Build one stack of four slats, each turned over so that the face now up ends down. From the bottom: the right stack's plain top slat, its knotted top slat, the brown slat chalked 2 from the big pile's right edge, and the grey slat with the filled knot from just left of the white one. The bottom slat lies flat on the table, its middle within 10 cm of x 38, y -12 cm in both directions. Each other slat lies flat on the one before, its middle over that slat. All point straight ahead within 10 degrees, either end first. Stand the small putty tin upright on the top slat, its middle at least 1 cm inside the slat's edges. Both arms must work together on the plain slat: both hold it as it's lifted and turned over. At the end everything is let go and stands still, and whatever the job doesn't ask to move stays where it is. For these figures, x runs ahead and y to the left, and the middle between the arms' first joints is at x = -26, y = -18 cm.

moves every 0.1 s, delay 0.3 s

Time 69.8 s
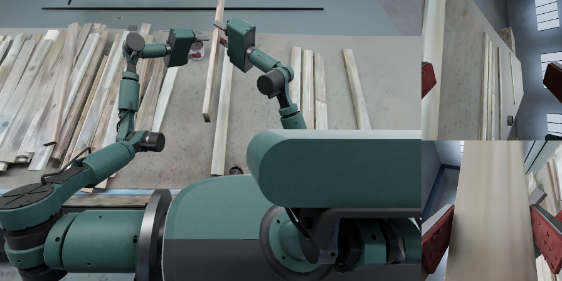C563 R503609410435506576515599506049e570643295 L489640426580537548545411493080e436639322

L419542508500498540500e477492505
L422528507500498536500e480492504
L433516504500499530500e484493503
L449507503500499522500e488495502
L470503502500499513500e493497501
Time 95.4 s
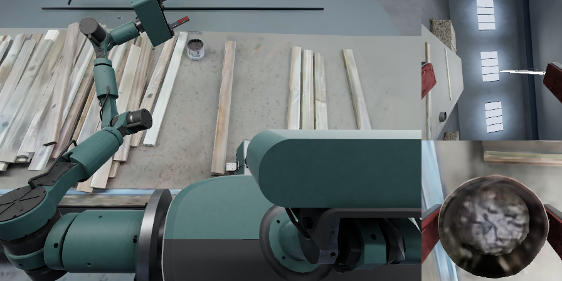C563 R521685307479598501507500600059e604640317 L476597425590482540484402491080e430628327

R500500500500500500460
R500488500
R500476501
R499462503500502500490
R497452504
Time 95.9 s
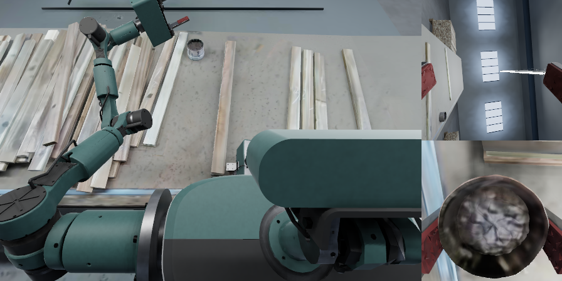C563 R521685307479598501507500600053e604640317 L476597425590482540484402491080e430628327

R487461515501507500490
R479473526501514500490e472492495
R484487521500511501490e478504489
R490497511499507501490
R491500510500506500490
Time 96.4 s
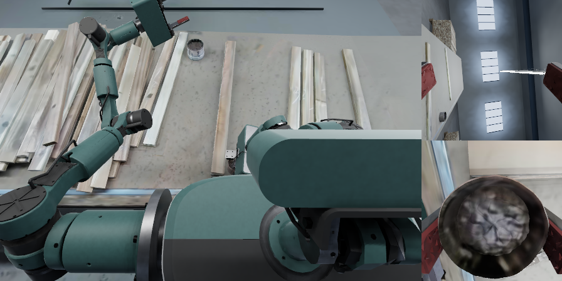C563 R520667311480598502514501599053e598631321 L476597425590482540484402491080e430628327

R491500511500506500490
R492500510500505500490e488505492
R493499510500505500490e487507490
R494500506500504500490
R495502505500503500490
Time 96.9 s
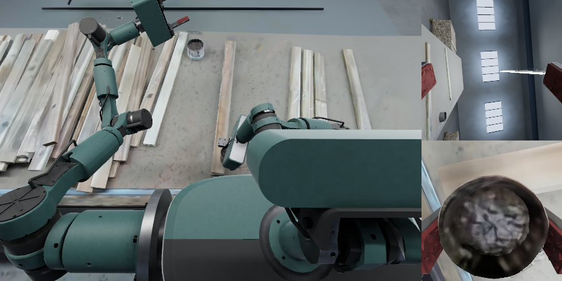C563 R513664320480598506530500595053e590631318 L476597425590482540484402491080e430628327

R495503506500503500490
R496503506500503500490
R496503505500503500490e493505493
R496503504e493506493
R496503503500502500490
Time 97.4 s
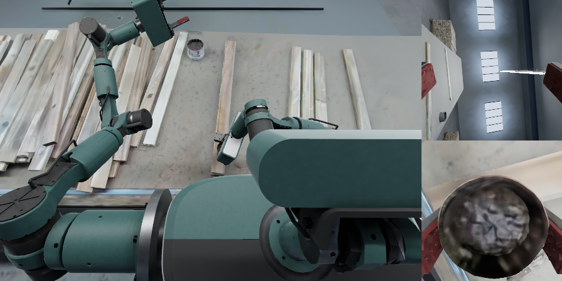C563 R510665324481598507537501593053e587632315 L476597425590482540484402491080e430628327

R497502504500503500490
R497501503
R498501503500502500490
R498502503
R498501502
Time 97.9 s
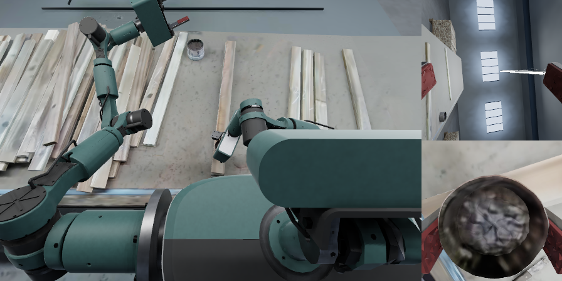C563 R508666326481598508541500591053e584633313 L476597425590482540484402491080e430628327

R499501501e496504495
R499503501e497505495
R499503500500501500490
R500503500
R499503501
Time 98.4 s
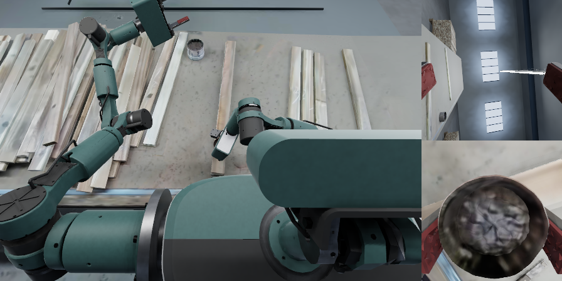C563 R507666328481598509543500590053e583633313 L476597425590482540484402491080e430628327

R499503501
R499503501
R499503501500501500490
R500502501
R500502500
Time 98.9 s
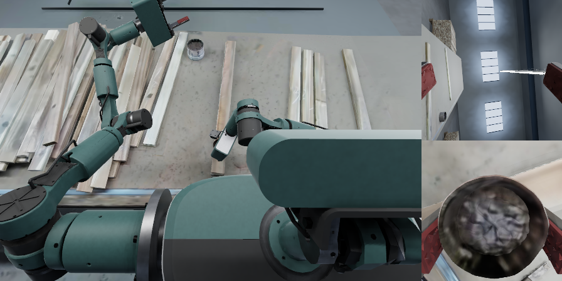C563 R507668328481598509543500590053e583634312 L476597425590482540484402491080e430628327

hold
hold
hold
hold
hold
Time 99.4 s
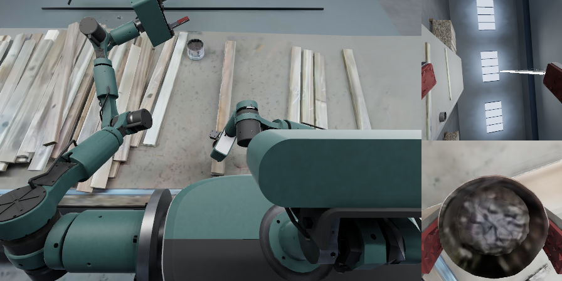C563 R507669328481598509544500590053e583634312 L476597425590482540484402491080e430628327

R500501500500501500534
R500501500500501500534
R500500500500500500525
R500500500500500500507
hold
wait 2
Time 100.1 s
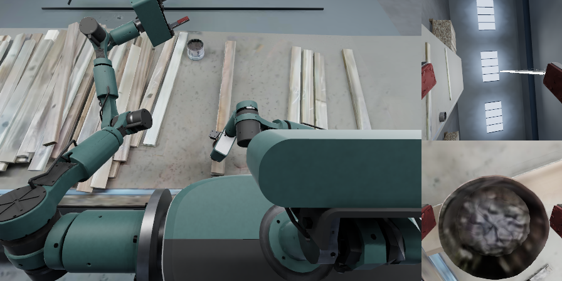C563 R506669328481598509544500590086e583634312 L476597425590482540484402491080e430628327

R505482499
R510464497
R514460497
R516462497
R521465497
R525466497e497496501
R514481499e495501497
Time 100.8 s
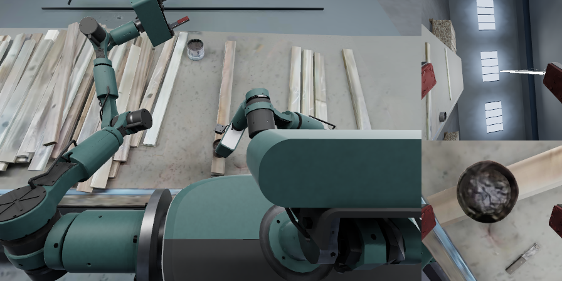C563 R512656327482598509545500589086e583630314 L476597425590482540484402491080e430628327

R502497499
hold
hold
hold
hold
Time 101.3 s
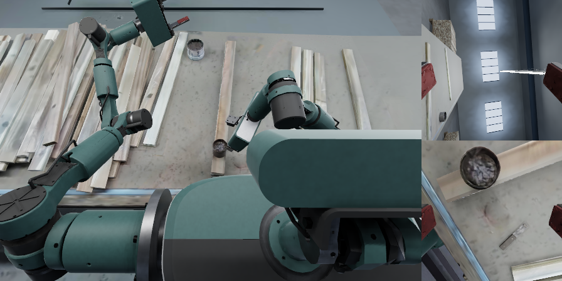C563 R519645326481598510545500589086e582628315 L476597425590482540484402491080e430628327

hold
hold
hold
hold
hold
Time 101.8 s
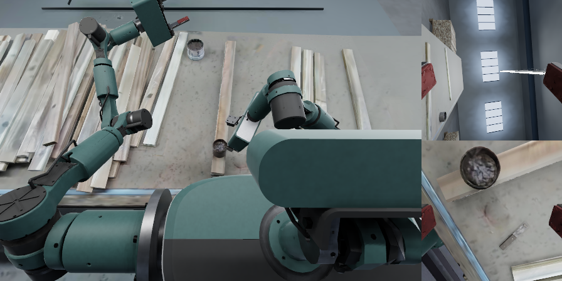C563 R519645326481598510545500589086e582628315 L476597425590482540484402491080e430628327

hold
hold
hold
hold
hold
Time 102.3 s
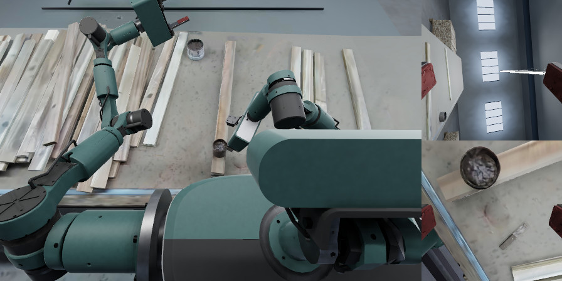C563 R519645326481598510545500589086e582628315 L476597425590482540484402491080e430628327

done
